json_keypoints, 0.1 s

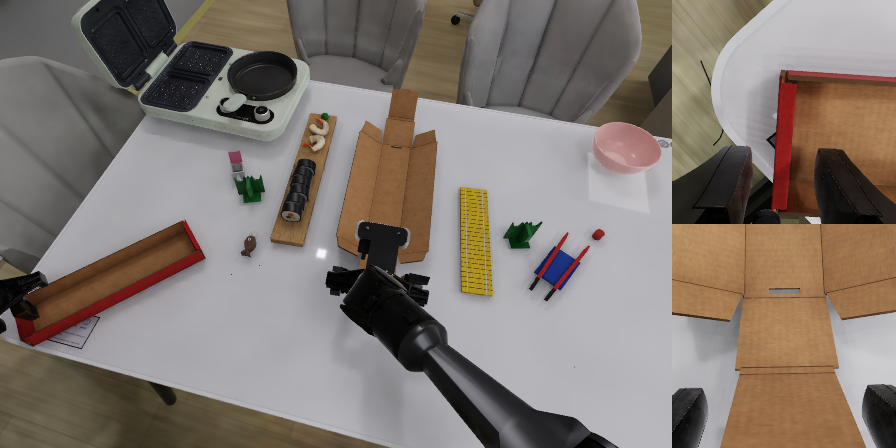R 421 4 55, 54 1 -84, 3 -100 1, 83. L 225 557 50, 6 6 -100, 72 -69 0, 29. Camera 105 -3 695, 54 12 -83, 22 -97 0
{"right": {"points": [356.1, 2.4, 155.7, 419.1, 55.4, 54.3, 422.5, -47.2, 54.8]}, "left": {"points": [217.9, 550.4, 169.3, 242.1, 540.4, 49.7, 207.1, 574.1, 49.7]}}

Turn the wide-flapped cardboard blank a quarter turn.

{"right": {"points": [362.6, 2.0, 151.1, 426.4, 55.3, 50.3, 429.4, -48.0, 50.6]}, "left": {"points": [213.4, 546.1, 180.9, 241.2, 538.5, 61.8, 205.5, 573.5, 61.7]}}
